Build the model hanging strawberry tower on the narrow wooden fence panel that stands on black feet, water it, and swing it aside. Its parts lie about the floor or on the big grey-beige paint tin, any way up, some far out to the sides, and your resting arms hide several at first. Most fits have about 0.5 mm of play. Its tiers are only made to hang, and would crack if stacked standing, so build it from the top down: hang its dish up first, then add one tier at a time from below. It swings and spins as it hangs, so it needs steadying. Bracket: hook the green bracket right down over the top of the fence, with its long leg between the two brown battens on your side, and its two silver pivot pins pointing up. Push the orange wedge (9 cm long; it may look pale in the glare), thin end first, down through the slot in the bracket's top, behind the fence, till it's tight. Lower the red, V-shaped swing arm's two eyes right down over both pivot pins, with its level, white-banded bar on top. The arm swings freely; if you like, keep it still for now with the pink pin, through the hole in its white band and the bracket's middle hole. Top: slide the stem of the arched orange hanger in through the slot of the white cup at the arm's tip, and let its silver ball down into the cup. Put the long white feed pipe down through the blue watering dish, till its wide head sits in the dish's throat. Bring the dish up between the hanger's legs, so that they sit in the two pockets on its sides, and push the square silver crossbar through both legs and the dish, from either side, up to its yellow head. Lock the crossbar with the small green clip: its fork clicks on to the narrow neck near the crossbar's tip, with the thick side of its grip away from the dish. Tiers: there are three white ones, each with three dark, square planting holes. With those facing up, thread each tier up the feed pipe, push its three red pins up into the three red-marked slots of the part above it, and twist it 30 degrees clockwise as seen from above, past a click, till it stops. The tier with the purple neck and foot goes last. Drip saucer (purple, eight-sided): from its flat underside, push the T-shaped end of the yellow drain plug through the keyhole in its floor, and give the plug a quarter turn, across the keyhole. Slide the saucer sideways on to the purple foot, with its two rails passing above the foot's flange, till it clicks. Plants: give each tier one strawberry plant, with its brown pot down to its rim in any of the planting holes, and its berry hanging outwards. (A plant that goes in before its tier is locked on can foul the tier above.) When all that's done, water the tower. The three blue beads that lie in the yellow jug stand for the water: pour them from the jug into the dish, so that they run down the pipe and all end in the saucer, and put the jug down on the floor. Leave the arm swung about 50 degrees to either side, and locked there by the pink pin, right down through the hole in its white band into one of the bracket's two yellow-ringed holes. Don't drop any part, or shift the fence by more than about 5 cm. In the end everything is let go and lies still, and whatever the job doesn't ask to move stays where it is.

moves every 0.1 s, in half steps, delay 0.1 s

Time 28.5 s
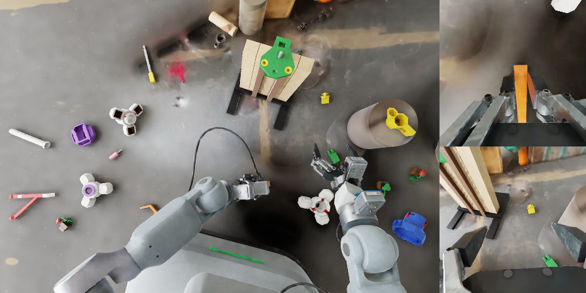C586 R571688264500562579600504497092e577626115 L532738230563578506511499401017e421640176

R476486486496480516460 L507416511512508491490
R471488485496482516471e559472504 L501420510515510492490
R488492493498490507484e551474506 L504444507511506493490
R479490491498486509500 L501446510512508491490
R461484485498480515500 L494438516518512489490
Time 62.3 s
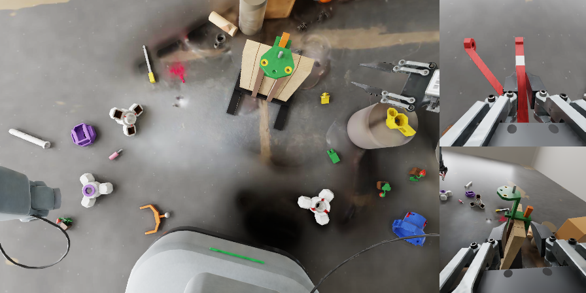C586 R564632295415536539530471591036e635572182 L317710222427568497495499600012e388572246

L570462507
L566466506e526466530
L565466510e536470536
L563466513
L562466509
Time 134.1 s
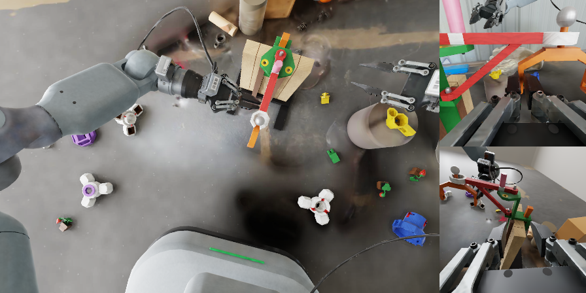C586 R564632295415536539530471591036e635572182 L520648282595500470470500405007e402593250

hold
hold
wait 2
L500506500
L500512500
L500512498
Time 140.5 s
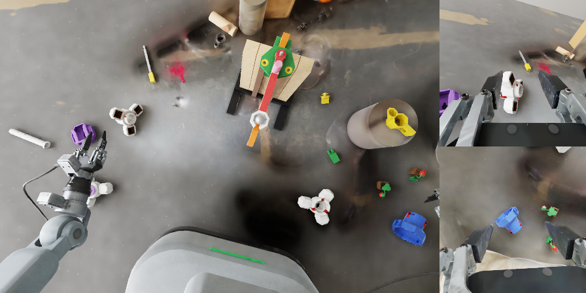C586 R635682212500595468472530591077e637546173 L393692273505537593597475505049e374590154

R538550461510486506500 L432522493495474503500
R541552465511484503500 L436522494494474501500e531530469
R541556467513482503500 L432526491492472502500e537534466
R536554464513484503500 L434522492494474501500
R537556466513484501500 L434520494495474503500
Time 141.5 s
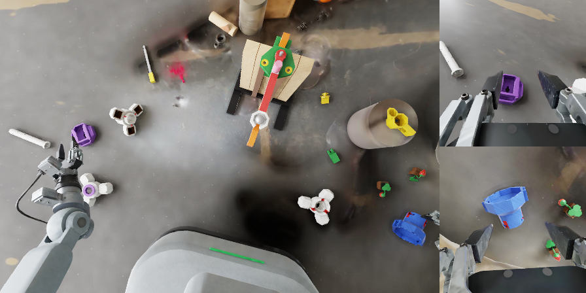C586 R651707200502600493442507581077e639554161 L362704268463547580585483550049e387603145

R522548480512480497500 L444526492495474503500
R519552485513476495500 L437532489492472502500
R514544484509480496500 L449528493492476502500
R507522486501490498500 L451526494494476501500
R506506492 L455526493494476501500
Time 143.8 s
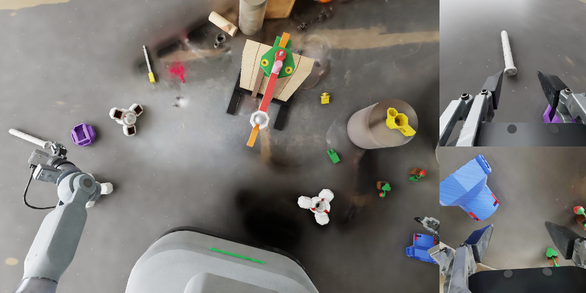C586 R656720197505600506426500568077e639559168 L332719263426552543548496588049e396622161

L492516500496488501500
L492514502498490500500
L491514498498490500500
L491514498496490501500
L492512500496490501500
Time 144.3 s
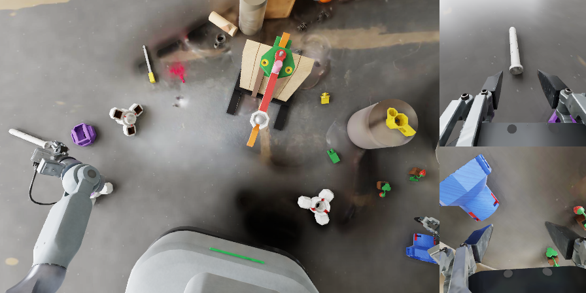C586 R656720197505600506426500568077e639559168 L330723262422553534539499592049e399626167

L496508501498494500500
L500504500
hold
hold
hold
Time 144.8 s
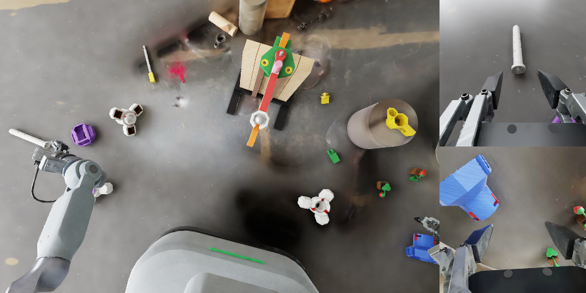C586 R656720197505600506426500568077e639559168 L329724262421553530536500593049e400628170

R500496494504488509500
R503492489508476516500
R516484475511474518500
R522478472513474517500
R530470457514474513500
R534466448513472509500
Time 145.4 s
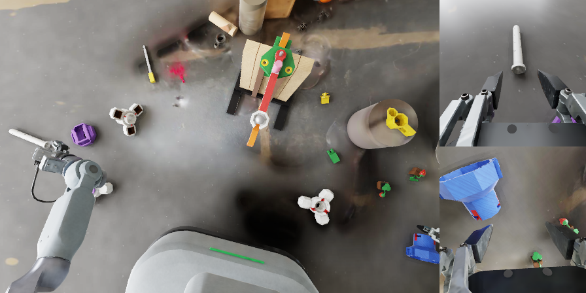C586 R656718194489599513415484551077e639559164 L329724262421553530536501593049e400628170

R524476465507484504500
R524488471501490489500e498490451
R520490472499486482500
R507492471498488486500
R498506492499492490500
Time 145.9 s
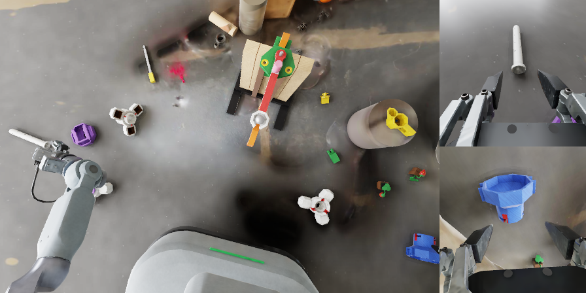C586 R664713181492599513406488532077e638556151 L329724262421553530536501593049e400628170

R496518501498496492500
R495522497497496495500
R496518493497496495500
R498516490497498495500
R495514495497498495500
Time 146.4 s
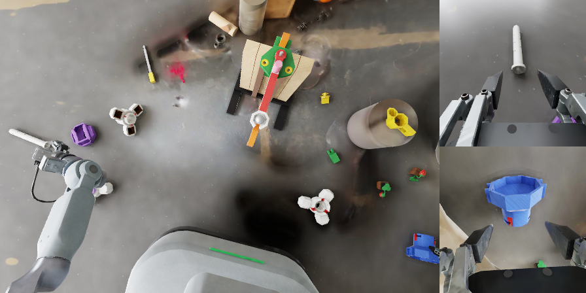C586 R665716180499599511404496529077e639557154 L329724262421553530536501593049e400628170

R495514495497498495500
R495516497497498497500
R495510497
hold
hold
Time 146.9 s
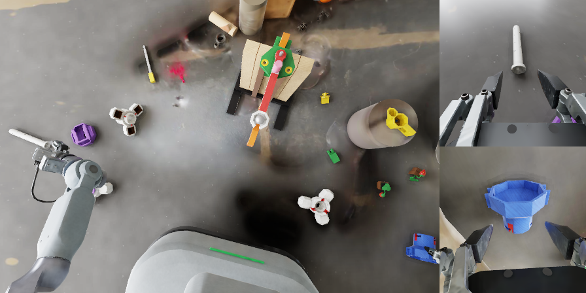C586 R664720178502600509404499527077e639558159 L329724262421553530536501593049e400628170

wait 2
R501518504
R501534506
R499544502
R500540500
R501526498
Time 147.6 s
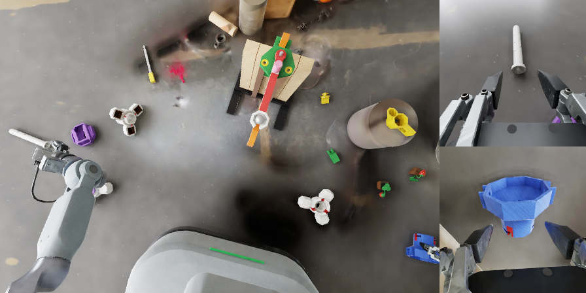C586 R665726180502600509404499528077e639563167 L329724262421553530536501593049e400628170

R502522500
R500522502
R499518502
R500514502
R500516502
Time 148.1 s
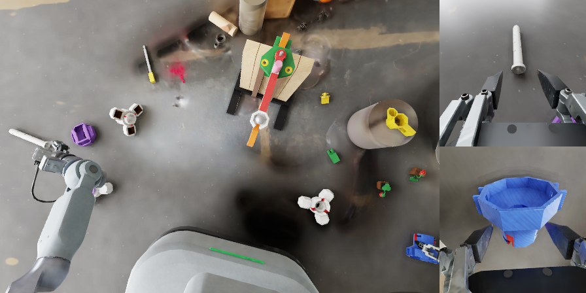C586 R665731180502600509404500527077e637569172 L329724262421553530536501593049e400628170

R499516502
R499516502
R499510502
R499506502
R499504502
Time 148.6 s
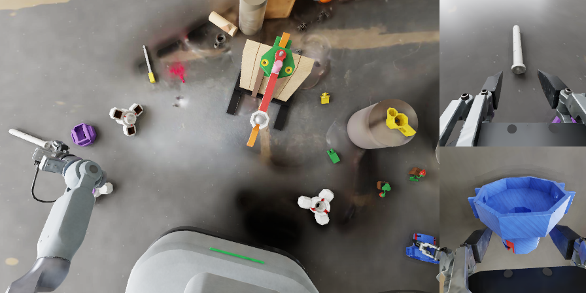C586 R665734180502600509404500527077e637572174 L329724262421553530536501593049e400628170

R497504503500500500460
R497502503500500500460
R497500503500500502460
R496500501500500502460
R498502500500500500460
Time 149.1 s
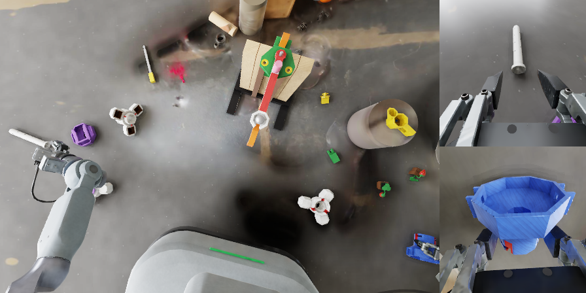C586 R665735180502600509404500527058e637573174 L329724262421553530536501593049e400628170

R498502500500500500460
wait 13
L487520505
L475542508
L470550506500498502500
L473544501
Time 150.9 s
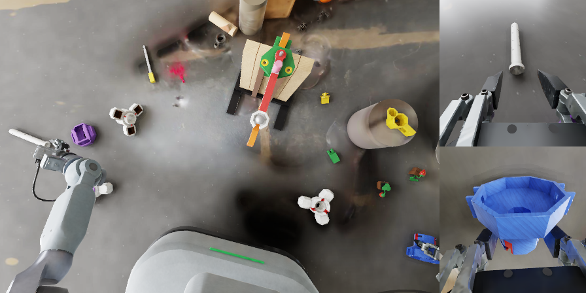C586 R665735180502600509404500527058e637573174 L327728264421552531536500593049e401629173

L480536501
L478522504
L480516503
L482510503
L484508502
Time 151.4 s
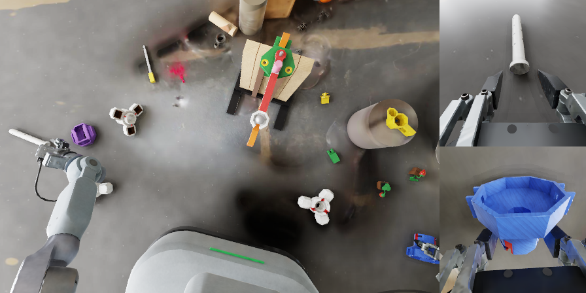C586 R665735180502600509404500527058e637573174 L321736265420552530536500593049e404632182

L485506504
L487506505
L485506504
L490504502
L492502500
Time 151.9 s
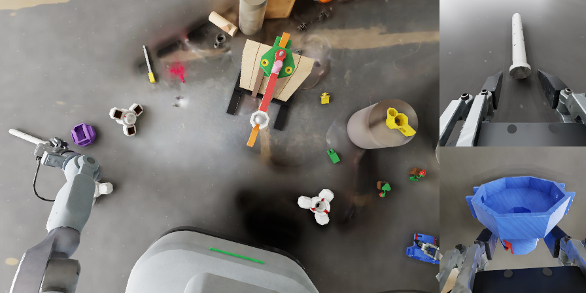C586 R665735180502600509404500527058e637573174 L319738266420552530535500593049e405633186

L494502501
L497500503502500500460
L498498500500500500460
L498498500500500500460
L498498500500500500471
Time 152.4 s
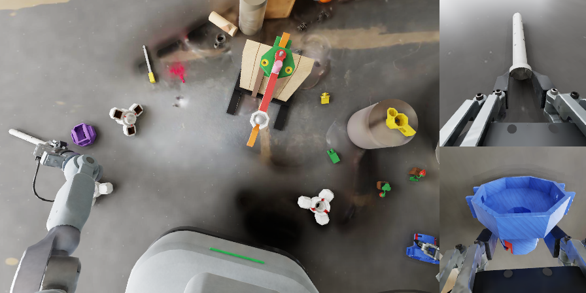C586 R665735180502600509404500527058e637573174 L318738266420552530535500594029e405633188

L499498502500500500471
L499498502500500500471
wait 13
R496470501 L500470500
R496440501 L500440500
R476416510495514505490 L505422505503514512490
R448410522491526513490 L515424509503528520490
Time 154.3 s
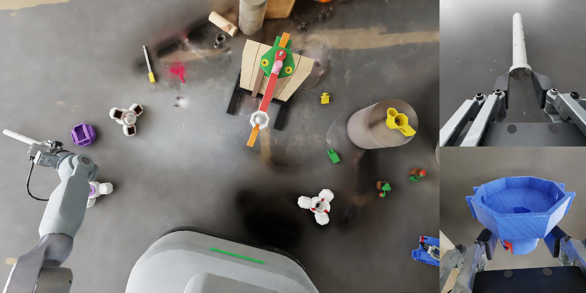C586 R666727179503600507404501528058e638566169 L317730266419551531536501593029e401630181

R428430543493524514490 L524442496501528518490
R427456546495520514490 L523446494501524518490
R427468537495518512490 L526448497502522516490
R430474532494516510490e497498466 L528452495502522516490
R425478536496516509490e498500478 L530448494500522516490
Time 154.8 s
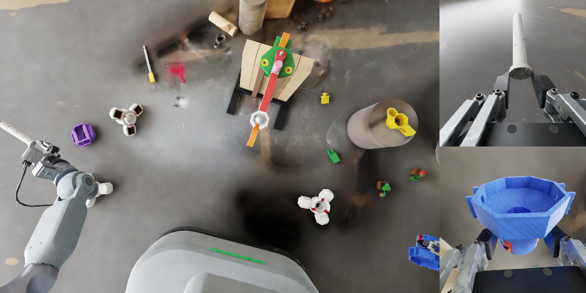C586 R651713184494600498412495547058e639555154 L322714267421536549555507583029e395623167

R426480535496516509490 L530450494500520516490e494478454
R425482531494514510490 L532448496502520516490e499482455
R426484533494514510490 L533450492502520516490
R428484535494514510490 L531450492500520516490
R430486532494512508490 L533450494500520516490
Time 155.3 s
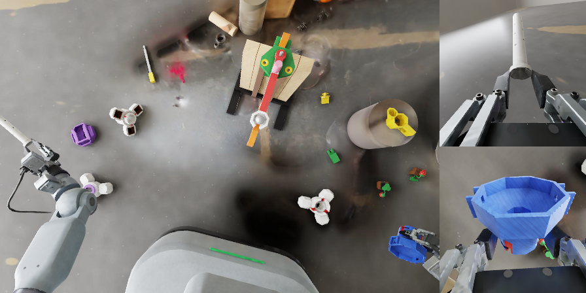C586 R636709191487599495420493560058e638555153 L329702266426525562567515573029e392617157

R427488531494512508490 L536450495503520518490e506482457
R425488531494512510490 L537454493502520516490e513486455
R428490527494514508490 L534454487502518516490
R429492529494514508490 L533448492503518518490
R426492527492512510490 L535452491502518516490
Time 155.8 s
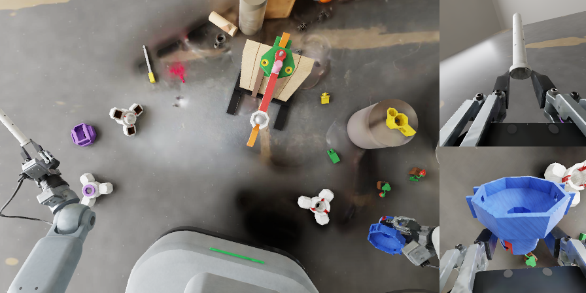C586 R619706198479597491430491571058e639554161 L338689265435513575575526560029e392612149

R430492526492512508490 L537454493502520516490e509484465
R430492526494512508490 L537454493503520518490e517488461
R428492525494512508490e497508530 L532456490503516518490
R428492525494512508490 L535454491503516518490
R426494527494514508490 L539454490503518518490
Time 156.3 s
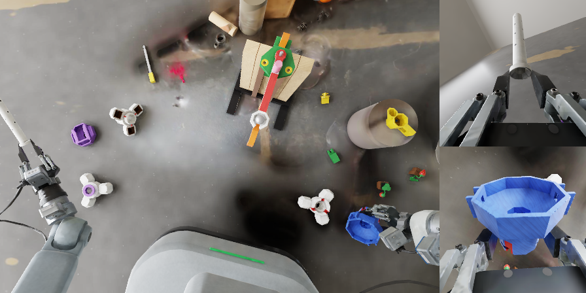C586 R600704206470595488441492581058e638555172 L349676264450501586580539546029e392606141

R428494527494514508490 L537456491503518518490e508482473
R430494524494512508490 L537458493503518518490e511486472
R428492525492512508490 L537458491504518517490
R428492527492512508490 L537460491504518517490
R430494526494512508490e494520526 L537462491503516518490
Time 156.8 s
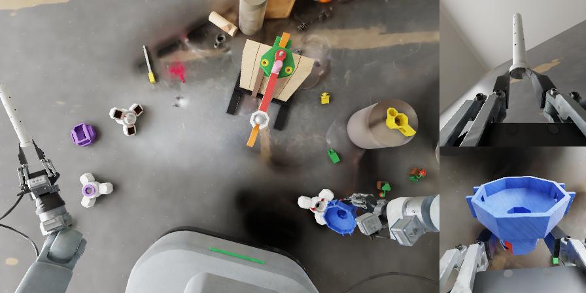C586 R584703212463592487452494588058e637557181 L359666263465492593579550535029e393602136

R430496524494514508490e493522522 L539460490503518518490
R428494525494514510490 L539460490503518518490
R428492527494514510490 L537464491503516518490
R428494527492514508490 L541462492505518519490
R430496526494514508490 L539464492504518517490
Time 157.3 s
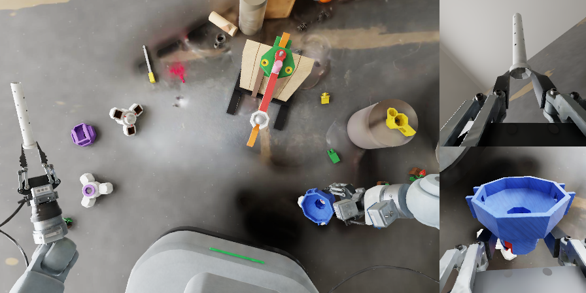C586 R566702219454588487466497594058e634562190 L371655262484484597573564523029e392596132

R433496528494514508490 L537466491504516517490e480472501
R432496526492516508490 L541464492505516519490e475468506
R431494528494516508490e488528519 L544470493503518518490
R433494528494516508490e491532513 L543472491504518517490
R428494527490518511490 L541468492505516519490
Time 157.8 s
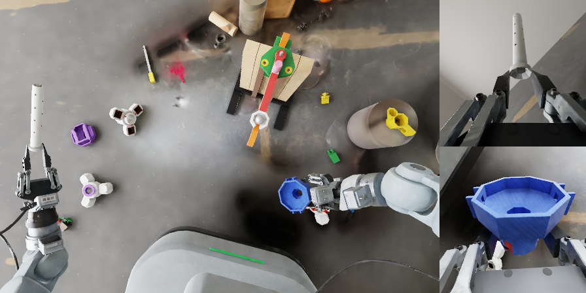C586 R549701226447584488481502598058e631567197 L382646260503479598564575514029e388590132

R431496528492518510490 L539470492505516519490e462460522
R441498528492520510490 L543470491505516519490e451452533
R450496521490522511490 L548476494503518520490
R459498519490520511490 L541482490504516515490
R476498510495512505490 L519486495502508510490e478478518
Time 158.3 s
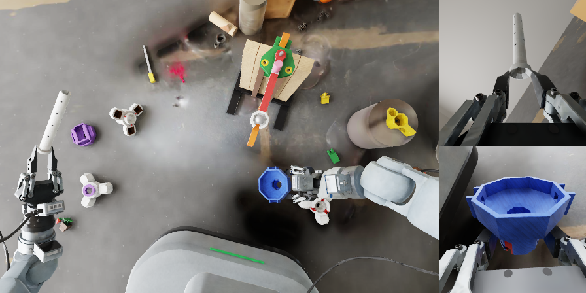C586 R534700232438578491497509600058e628573201 L392639258520476595553584510029e382583136

R491500504 L514490497502506508490e475476523
R494498501 L523492494502508508490
R494496500 L521494495502508508490
R496496499 L515492496501506506490
R496496501 L510492498501504506490
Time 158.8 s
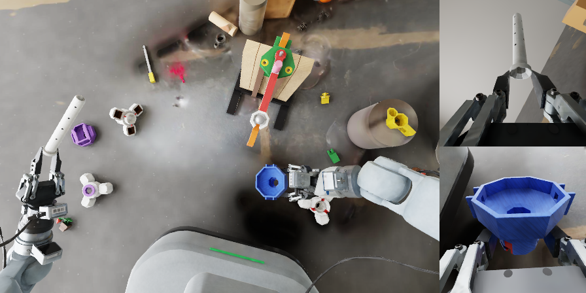C586 R532700233436577493502511599058e628575201 L398636257530475592546588509029e378579139

R496496501 L512492497501504506490e488484511
R496496501 L512492497501504506490e487484514
R496496501 L515496496501506506490
R496496501 L509498496
R496496501 L500500500
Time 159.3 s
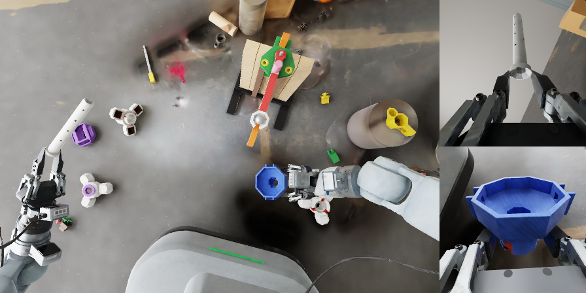C586 R532700233436577493502511599058e628575201 L401634257535475590542590509029e376576141

hold
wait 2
L526488495503510512490
L551476491508518523490
L563468490511522526490
L565468489511524526490
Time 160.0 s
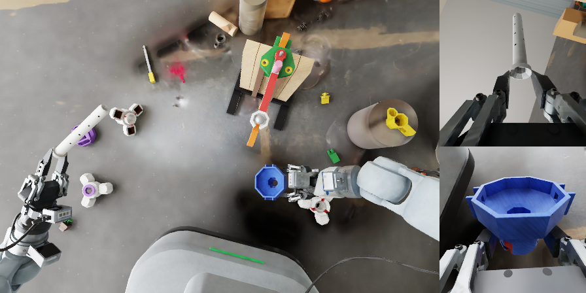C586 R531699233436576493502511599058e628575201 L408631256545477586533594508029e375573142

L566470491511524526490
L568472491513524528490
L569476488513524528490e499484496
L567478489513522528490e502486493
L566478491515522527490
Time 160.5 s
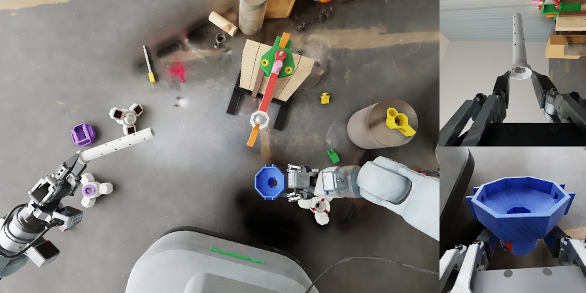C586 R531699233436576493502511599058e628575201 L426625253568483571510598514029e373567144

L570480490515524527490
L572484490515524527490
L571486488515524527490
L571488488517524527490
L572490490519522526490
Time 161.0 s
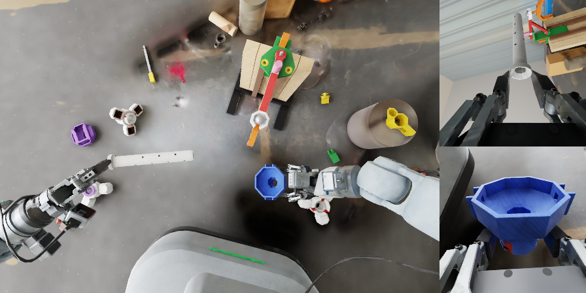C586 R531699233436576493502511599058e628575201 L441623250583493555491596526029e372564146

L572494490519522524490
L571496488519524524490
L571500488519524526490
L571502488521524526490
L573504487521524524490
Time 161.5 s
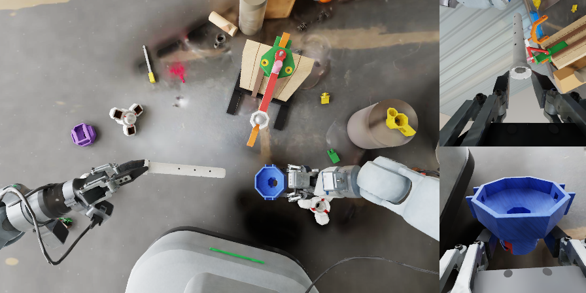C586 R531699233436576493502511599058e628575201 L460623247593508535475585547029e368562152

L571506488522522521490
L571508488522524521490
L571514488522524523490
L571516488524524523490
L571518486523522519490
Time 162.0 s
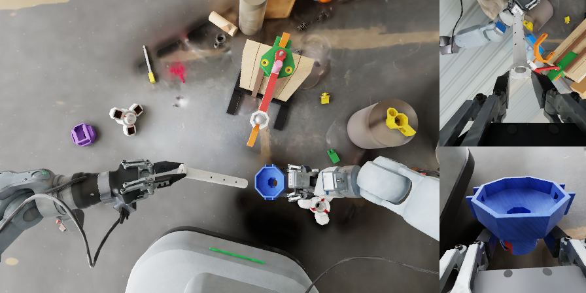C586 R531699233436576493502511599058e628575201 L478628245595525518470567568029e365563165

L568524485523522519490
L566528485523524519490
L562530486523524519490
L560536485523522519490
L536520489513514509490
